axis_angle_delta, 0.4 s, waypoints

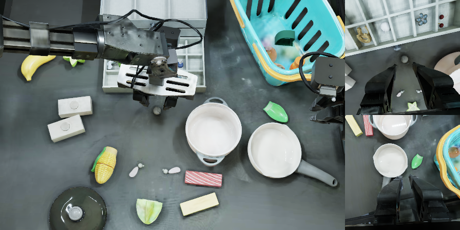R 23 -273 147, 7 45 -89, 99 -16 0, 11. L 84 26 43, 1 1 -100, -17 -99 -1, 30. Camera -254 -2 850, 36 -1 -93, 0 -100 1

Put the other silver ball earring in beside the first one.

right position: 0.0 0.0 0.0; rotation: -0.99 0.11 0.03 0.1; gripper: 1.1
left position: -0.4 -0.2 -3.0; rotation: -0.90 -0.02 0.44 0.3; gripper: 3.1
